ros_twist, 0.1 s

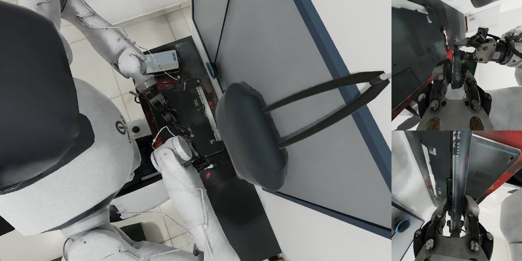R 261 -31 138, 22 22 -95, -95 -18 -26, 33. L 237 51 172, 25 -90 -37, -16 -41 90, 22. Camera 266 -138 967, 6 15 -99, 94 -35 0

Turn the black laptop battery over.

right_twist: {linear: {x: -0.003, y: -0.001, z: -0.004}, angular: {x: 0.00, y: 0.00, z: 0.00}}
right_gripper: {position: 0.072}
left_twist: {linear: {x: 0.000, y: 0.011, z: -0.018}, angular: {x: 0.02, y: 0.01, z: 0.01}}
left_gripper: {position: 0.000}
